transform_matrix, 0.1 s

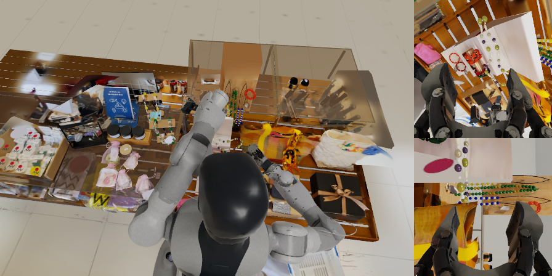R 507 -142 295, 65 76 0, 1 0 100, 70. L 531 113 462, 23 22 -95, 88 -46 11, 74. Camera -186 43 1491, 53 4 -85, 11 -99 2
right matrix: -0.759 0.005 0.651 0.507 0.651 -0.001 0.759 -0.142 0.005 1.000 -0.002 0.295; gripper: 0.070
left matrix: 0.408 0.883 0.233 0.531 0.862 -0.457 0.219 0.113 0.300 0.112 -0.947 0.462; gripper: 0.074

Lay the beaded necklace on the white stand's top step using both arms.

right matrix: -0.758 0.005 0.653 0.505 0.653 -0.001 0.758 -0.144 0.005 1.000 -0.002 0.299
left matrix: 0.408 0.883 0.233 0.531 0.862 -0.456 0.219 0.112 0.300 0.112 -0.947 0.462; gripper: 0.075
